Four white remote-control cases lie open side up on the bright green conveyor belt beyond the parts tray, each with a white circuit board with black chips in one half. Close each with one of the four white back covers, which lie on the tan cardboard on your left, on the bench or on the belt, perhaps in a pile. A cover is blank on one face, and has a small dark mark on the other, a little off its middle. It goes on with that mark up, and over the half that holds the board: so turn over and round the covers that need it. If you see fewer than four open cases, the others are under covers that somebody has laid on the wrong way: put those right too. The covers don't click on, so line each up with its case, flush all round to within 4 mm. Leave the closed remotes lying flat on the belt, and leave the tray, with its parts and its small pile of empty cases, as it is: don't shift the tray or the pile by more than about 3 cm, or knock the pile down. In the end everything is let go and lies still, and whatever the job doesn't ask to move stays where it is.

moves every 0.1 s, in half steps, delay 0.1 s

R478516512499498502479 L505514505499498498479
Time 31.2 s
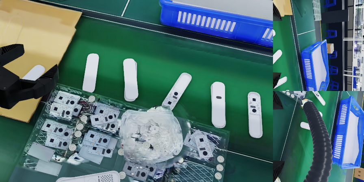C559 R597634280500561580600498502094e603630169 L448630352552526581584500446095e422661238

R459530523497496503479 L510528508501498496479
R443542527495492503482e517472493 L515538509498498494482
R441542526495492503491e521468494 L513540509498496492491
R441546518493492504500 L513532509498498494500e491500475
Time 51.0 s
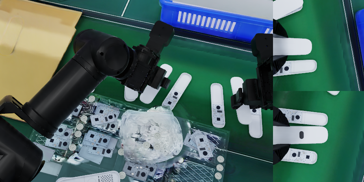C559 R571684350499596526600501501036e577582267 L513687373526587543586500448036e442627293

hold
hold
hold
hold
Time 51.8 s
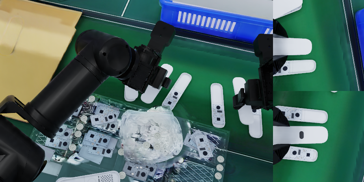C559 R573685350499597526600501499036e577582267 L515688373526587543586500449035e444627293

R543532484496518499490 L553512496
R532526487496516499490 L539512498
R523524492498510499490 L530516496
R516524492498506499490 L524516496498502501490e518482506
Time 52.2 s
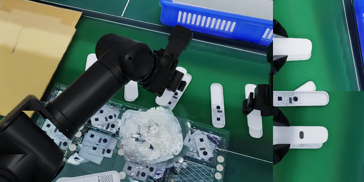C559 R580690348503597523599500487036e578586267 L525691372526587543586500449035e452625293

R513522493e505528497 L518516497e514480507
R511516495e505526497 L511508501
R499514498 L508508498
R499512498 L510510497
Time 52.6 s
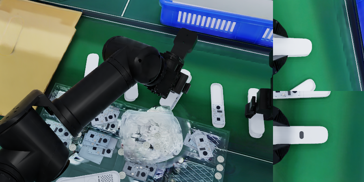C559 R583693347504597523599499485036e579590266 L528693372526587542586500448036e455622294

R501514496 L506510498
R499512498 L506508498
R500512500 L506508498
R501512498 L505510497
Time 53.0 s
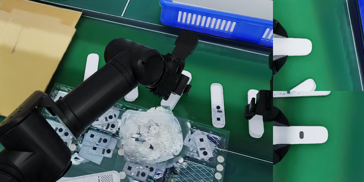C559 R583695347504597523599500485036e579592267 L529695372526587542586500448036e456622294

R503510495 L503506497e497492505
R501506498 L503504497e497492505
R501504498 L495500505
R501504498
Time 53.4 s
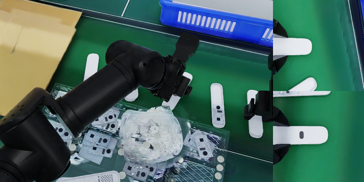C559 R583696347504597523599500485036e578592267 L529696372526587542585499448036e456621294

R501504498
R501504496
R501502498
hold
hold
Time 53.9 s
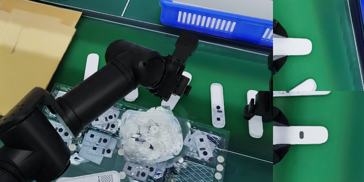C559 R583696347504597523599500485036e578593267 L529696372526587542586500448036e456621294

hold
R499502498500500500520 L501500498500500500521
R499502498500500500520 L499500498500500500521
R500500500500502500517 L500500500500500500517
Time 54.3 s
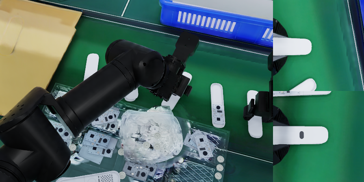C559 R583696346504597522599500485043e578593267 L529696372526587542585500448043e456621294

R502498501500502500507 L498502501500500500507
hold
hold
hold
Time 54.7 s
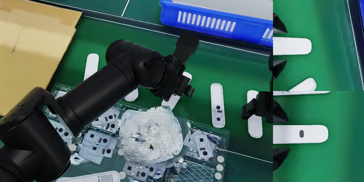C559 R584696347504597522599500485054e578593267 L529696372526587542585500448054e456621294

hold
L496480501500500500519
L494460500500500500519
L488444503500500500515
L486442508500500500506
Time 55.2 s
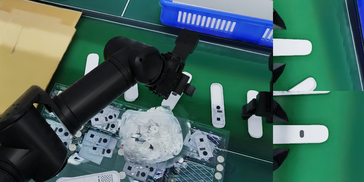C559 R584696346504597522599500485054e578593267 L528692371525587542585500448070e454621295

L486454508
L485466506
L485472504
L485476506
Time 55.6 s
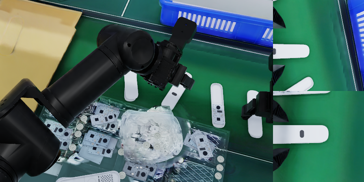C559 R584696346504597522599500485054e578593267 L525684372525587542585500448073e451619297

L489478505
L491482504e482488509
Re505510497 L493484504e482486509
Re505512497 L489488507
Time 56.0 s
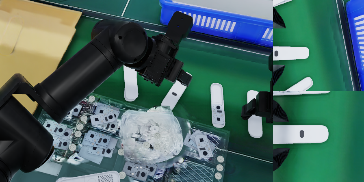C559 R584696346504597522599499485054e578593267 L523680373526587541585499448073e448618298

R497500503 L495490503
L494490502
L494490502
L496490501
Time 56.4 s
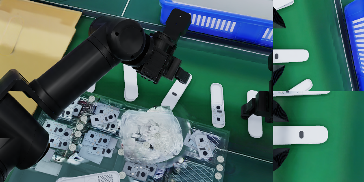C559 R583696347504597522599500485054e579594266 L521679373525587542585500448073e447616298

L498492501
L501496502
hold
hold
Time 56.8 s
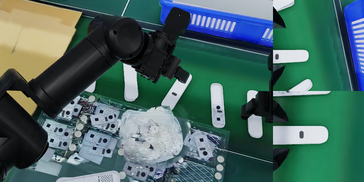C559 R583696347504597522599500485054e579594266 L521678373525587542585500448073e446616298

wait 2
L501496502501498498500e496502499
L501492510505496497500e490500501
L501488520509490496500e486498502
L496486526512486497500e481494505
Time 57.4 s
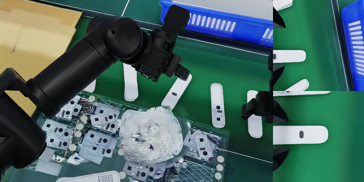C559 R583696347504597522599500485054e579594266 L521676375526586545587499450073e445616299

L493484529513482494500e474492505
L483490529513478494500e468492504
L471500522509474496500e466492505
L457510516506470498500e464490503
